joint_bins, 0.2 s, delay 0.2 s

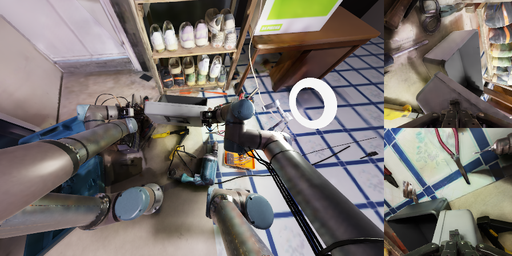R joints 86 -103 135 -147 -70 -66, 448 -67 203, 42 33 -85, -86 44 -26, 0. L joints 106 -82 129 -159 -140 136, 484 325 194, 43 -68 -60, 55 -32 77, 0. Camera 77 -3 770, 47 5 -88, 5 -100 -3

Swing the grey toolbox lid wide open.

127 131 123 131 127 128 1 127 129 123 129 129 127 0
